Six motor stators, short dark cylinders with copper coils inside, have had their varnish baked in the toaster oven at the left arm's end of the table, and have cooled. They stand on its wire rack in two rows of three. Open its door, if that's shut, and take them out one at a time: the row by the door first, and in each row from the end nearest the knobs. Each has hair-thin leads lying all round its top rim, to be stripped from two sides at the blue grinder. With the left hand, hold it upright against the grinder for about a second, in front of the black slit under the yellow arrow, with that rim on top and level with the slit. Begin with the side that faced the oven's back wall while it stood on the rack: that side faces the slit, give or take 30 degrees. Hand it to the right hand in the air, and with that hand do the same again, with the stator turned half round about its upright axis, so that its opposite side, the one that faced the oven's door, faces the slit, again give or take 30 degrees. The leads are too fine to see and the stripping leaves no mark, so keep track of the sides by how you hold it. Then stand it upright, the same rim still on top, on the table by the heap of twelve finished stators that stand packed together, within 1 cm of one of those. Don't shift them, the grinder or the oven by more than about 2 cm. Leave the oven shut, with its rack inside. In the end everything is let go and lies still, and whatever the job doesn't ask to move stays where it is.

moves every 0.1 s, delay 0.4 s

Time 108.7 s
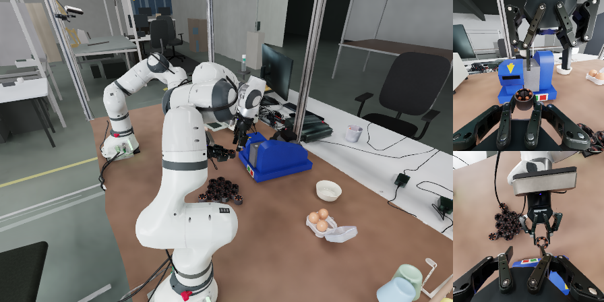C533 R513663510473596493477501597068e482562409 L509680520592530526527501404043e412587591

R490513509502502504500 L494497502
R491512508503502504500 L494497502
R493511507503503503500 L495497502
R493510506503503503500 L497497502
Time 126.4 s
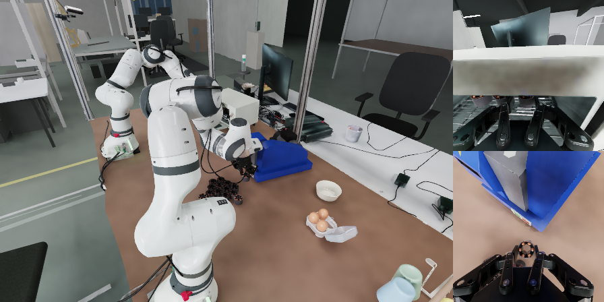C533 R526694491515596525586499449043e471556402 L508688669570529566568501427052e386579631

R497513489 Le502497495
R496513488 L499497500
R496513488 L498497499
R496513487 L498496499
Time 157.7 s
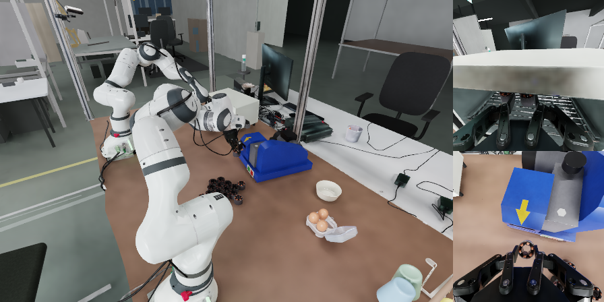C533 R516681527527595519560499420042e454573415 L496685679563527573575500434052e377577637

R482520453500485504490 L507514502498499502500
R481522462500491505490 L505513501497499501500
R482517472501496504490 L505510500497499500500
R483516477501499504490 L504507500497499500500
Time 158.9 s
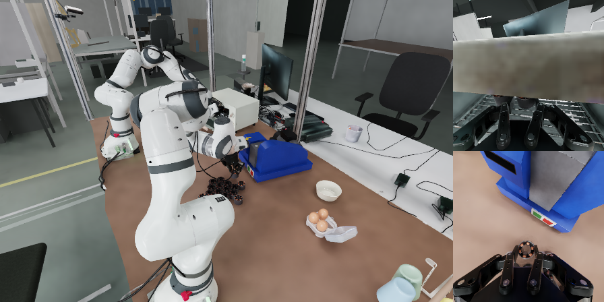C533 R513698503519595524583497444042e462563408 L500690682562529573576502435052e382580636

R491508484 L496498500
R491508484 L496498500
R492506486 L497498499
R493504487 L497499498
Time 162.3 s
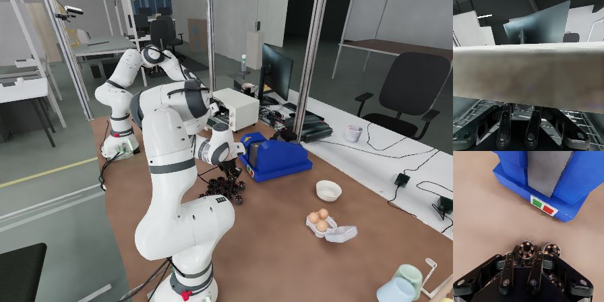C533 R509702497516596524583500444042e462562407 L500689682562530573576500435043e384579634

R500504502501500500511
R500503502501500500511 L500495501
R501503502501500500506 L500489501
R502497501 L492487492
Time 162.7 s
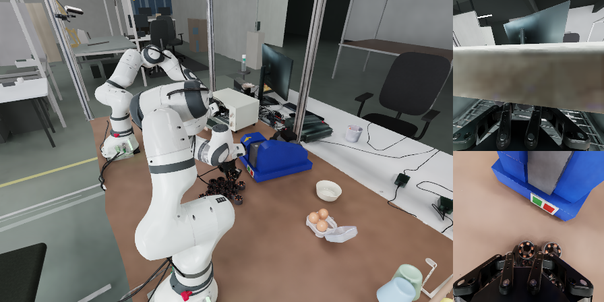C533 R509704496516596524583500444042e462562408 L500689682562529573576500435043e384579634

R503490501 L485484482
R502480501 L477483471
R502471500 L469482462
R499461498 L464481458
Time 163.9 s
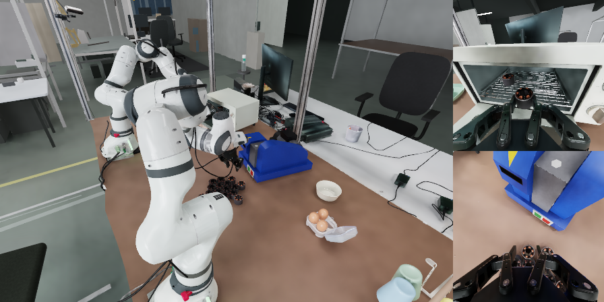C533 R511688500517595526586499448053e462556400 L486689662562532572576500435043e379569627

R499476489498472502500 L505482452502503498490
R501485491498472501500 L508485454502503499490
R500490493499472501500 L510487454503504500490
R499491497499472502500 L512488453503504500490
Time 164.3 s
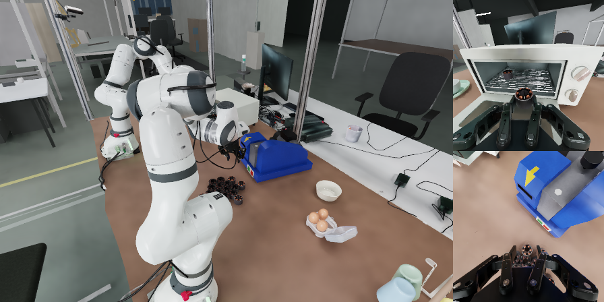C533 R511676501512595529594499466053e468550392 L481687648563531571575500434043e379565623

R499491499500472502500 L513490451503504500490e512503491
R499489501500473502505 L513491450503504501490e514506494
R500488501500473502505 L513493450503504501490
R500488501500473502506 L513496451503503502490
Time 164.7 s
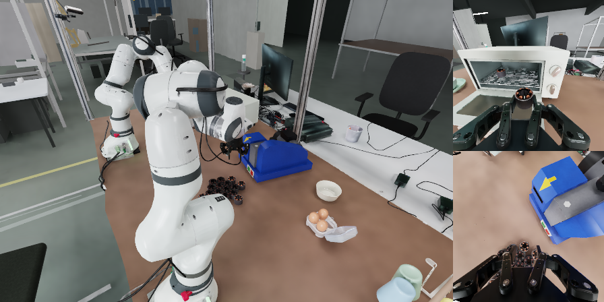C533 R513672499504596529600498495053e474548388 L482685635566531569573498431043e380564621

R500488501500473502500 L514497451503503501490
R501489501500473502500 L515497450503503501490
R501490501500473501500 L517496449503504501490
R502492502499473501500 L519495450502504501490
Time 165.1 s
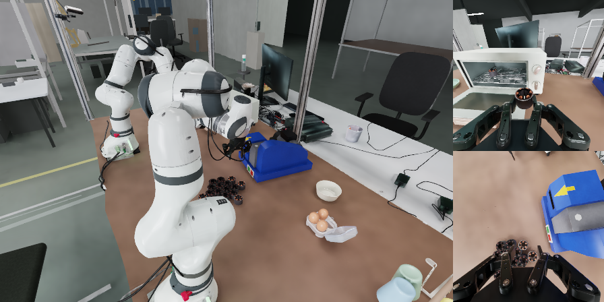C533 R513671499495596528597498524058e477548388 L485683620569530566570498429043e384565619

R503493502499473501500 L520495450502503501490e522514489
R504495503499473501509 L520495451502503502490e522515489
R506497504499473500509 L520496450502503502490
R507498505499473500509 L519498450502503502490
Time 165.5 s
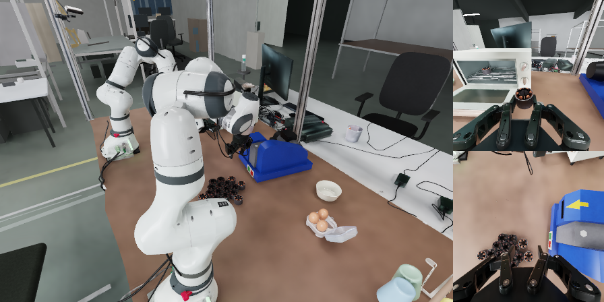C533 R514668499486596526586499551059e479548388 L487683605571530564567498426043e389568616

R507499505499474500500 L519498449502503502490
R507499505498474500500 L519498448502503501490
R507499505498474500500 L519497447502503501490
R508499504498473500500 L518497447502503501490
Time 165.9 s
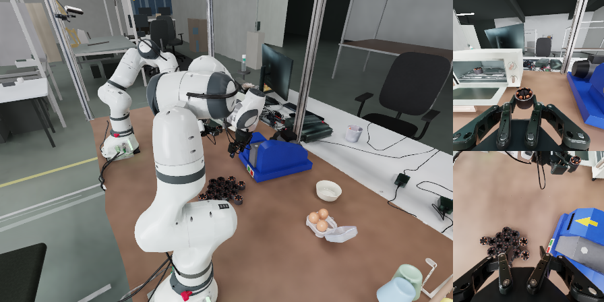C533 R514666499479595521568499574068e480548390 L490682591574529561564498423043e394571614

R509499503498473499500 L518497447502503502490
R510500502498473498500 L518497448502502502490
R511500501497473498500 L518497448502502502490
R512500500497473497500 L519497448502503502490
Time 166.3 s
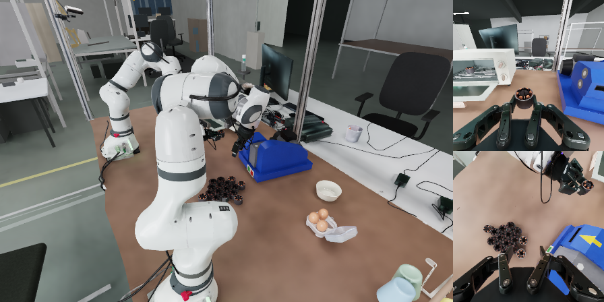C533 R515664500473595515544499590068e482550393 L494682577576529558561498421043e400575609

R514499499496473497500 L520498447502503502490
R515499499496474496500 L523498449502503501490e517514467
R515500498496475496500 L526499450502503501490e517515466
R514501498496479496500 L531500453503504501490
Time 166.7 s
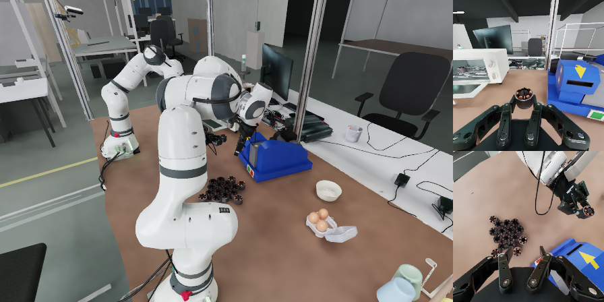C533 R515663501469595508517497598068e483553397 L497681563578529556559498419043e405579603

R513502497496484497500 L532500457503504501490
R512502497496490497500 L528501466502504502490
R512502496496494497500 L529501473502504502490
R512503495496497496500 L529501477502504502490
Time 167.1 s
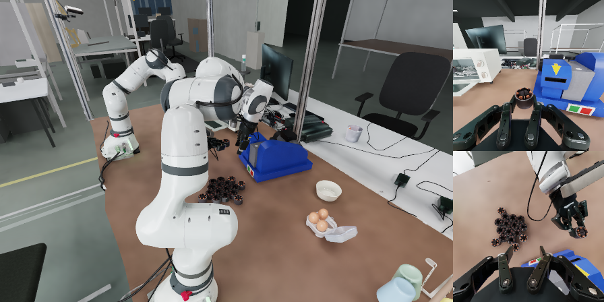C533 R516662502468595500490496599068e485555400 L502681549580529553556498417043e410584597

R511503494496499496500 L529501480502504501490
R511503493496499496500 L528500480502505500490
R511502494496499497500 L523499481502505500490
R508502495497500498500 L521498484502505500490
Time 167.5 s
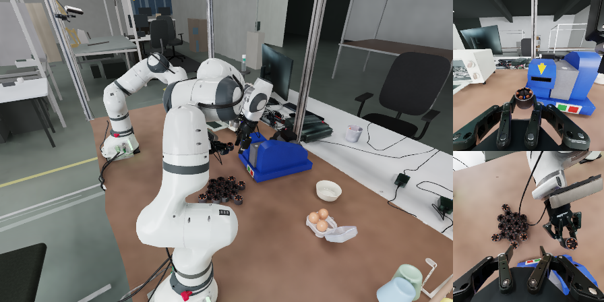C533 R516661503468595497480496598068e485557403 L507681541580529552554499416043e412587592

R506501498 L520497486502505500490
R503501499 L521496488502505499490
L521496489502505499490
L521496489502504499490
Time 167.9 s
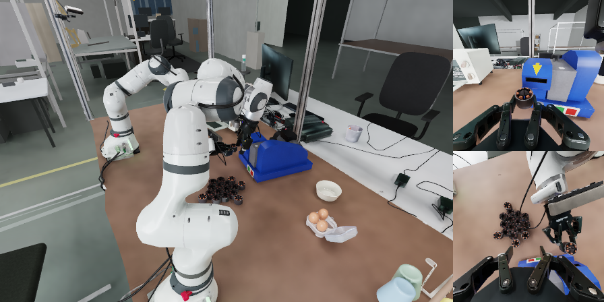C533 R518662501470595495477498597068e486557403 L512683539580531551554499416043e414590590

L520496488502504500490
L517496487502505500490
L515496486503505500490
L512496486503505499490
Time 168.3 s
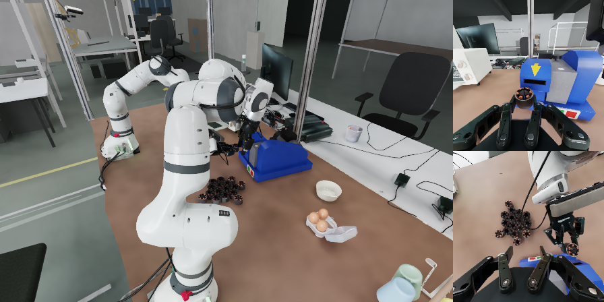C533 R519662501471596494477500597068e486558403 L515683540580531551554499416043e414591590

L511496486503505499490
L511496486502505499490
L511495486502505499490
L510496488502503499490
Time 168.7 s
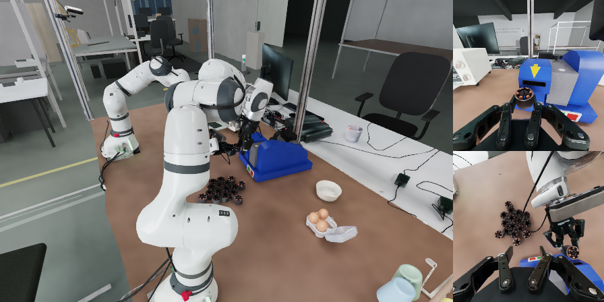C533 R519662501471596494478500598068e486558403 L516683540580531551554499416043e415591590

L507497492
L504498496
hold
hold
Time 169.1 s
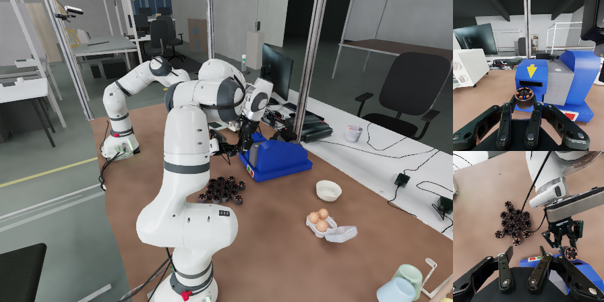C533 R519662501471596494478500598068e486558403 L518682538582530549552500415043e415592589

L499501502
L499501502
hold
hold
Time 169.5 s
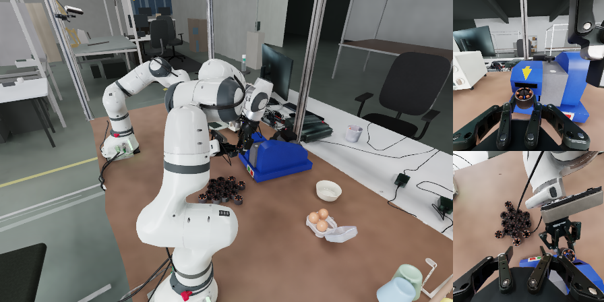C533 R519662501471596494478500598068e486558403 L519681536582529549551500414043e415592587

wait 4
L502500502
L504500503
L507500503
L509500503
L507500502
L507500502
L507500502
L507500502
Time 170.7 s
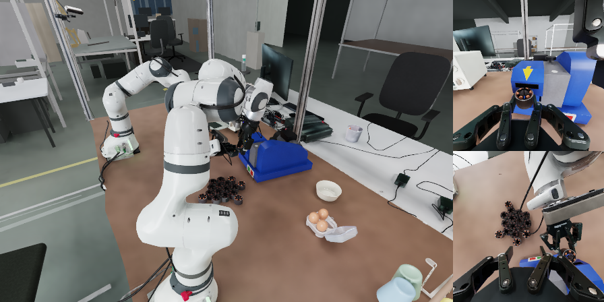C533 R519662501471596494478500598068e486558403 L520682537582529549551500414043e415592588

L507500502
L507500502
L507500502
L507500502
L507500502
L507500502
L507500502
L507500502
L507500502
L507500502
L498499498
L489498495
L477497488500502500490
L466496481500504500490
R495501509 L463494474500510500490
R490502518 L465490472500514499490
R485504530 L471486472501518498490
R481506540 L475484473500521498490
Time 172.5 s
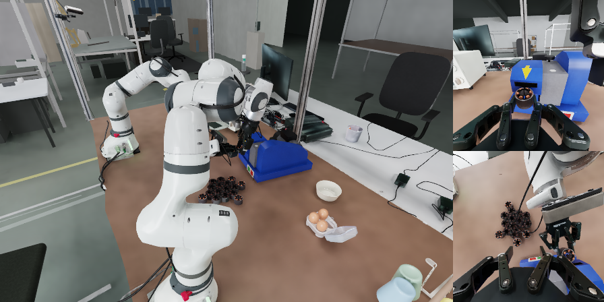C533 R519662501471596494478500598068e486557403 L518682535583530548550500413043e415592588

R480510547 L480485479500518498490
R481514548 L483486486500514498490
R487514539 L486488494501509498490e487475500
R489519531 L489490499500505498490e489479498
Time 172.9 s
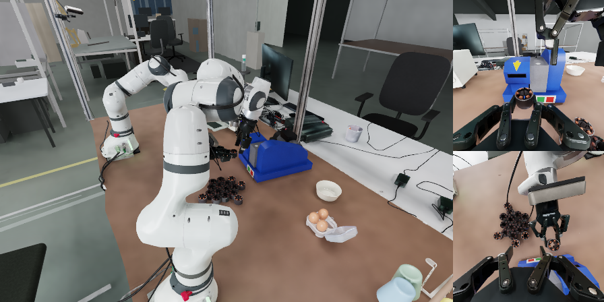C533 R516661503471596494478499597068e485558404 L511682524588531535537500407043e414590589

R491522524 L492490502500503498490
R492521519 L494491504
R492520516500502502500 L495492505
R493518514500502502500 L495492505
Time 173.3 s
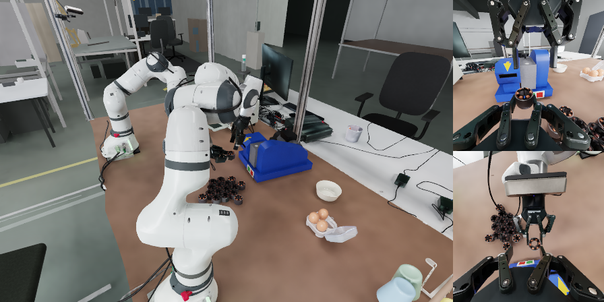C533 R510663513473596494477500597068e485563409 L508681518592531522523500403043e412586591

R494517514501502502500 L495492505
R495516513501502502500 L496493503
R495516513502503502500 L498495502
R495517512502503502500 L499498501
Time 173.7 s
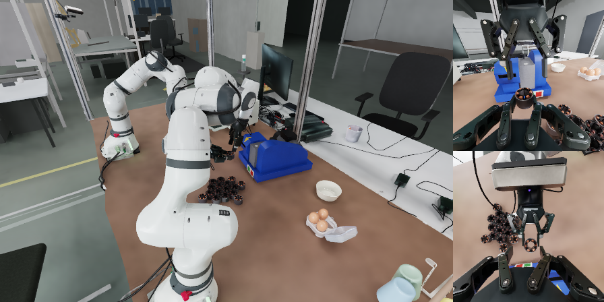C533 R508668515474596492476502597068e484566413 L507681518593531521522501402043e411584591

R494518511502503503500
R494516510501502503500 L501503499
R495513509501502503500 L501503499
R496510510501502502500 L501503499
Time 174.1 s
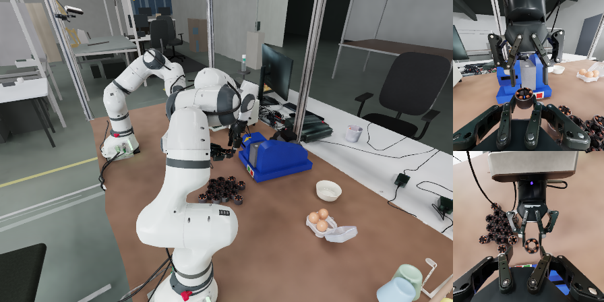C533 R508670515474596492476502597068e484567414 L506678519594529520521500402043e409581590

R497508510502502502500 L501503499
R497508510502502502500 L501503499
R497508510502502502500 L501503499
R498508508501502502500 L501503499
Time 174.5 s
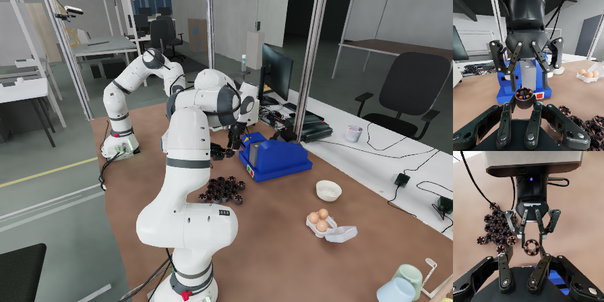C533 R507672515474596491477502597068e484567414 L505678519594529520521500402043e409580590

R499506506 L501503499
R501503505 L501503499
R502499504 L501503499
R502497503 L502502499
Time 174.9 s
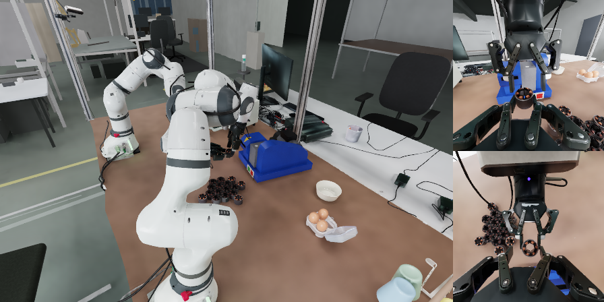C533 R506673517473596493478501597068e484568415 L505678519594529520521500402043e409580590

R501497501 L502501499
L502500499
R499499498
R498500498
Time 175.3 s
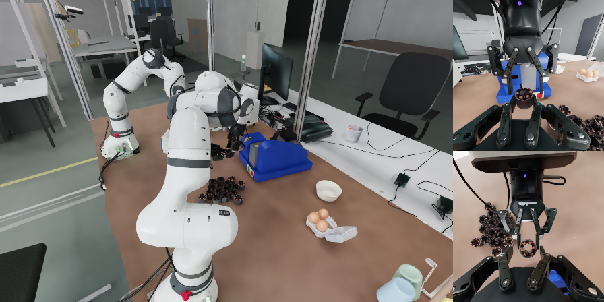C533 R506675518472596494479500598068e484569416 L505679519594529520521500402043e409581590

R499500498
R499500498
hold
hold
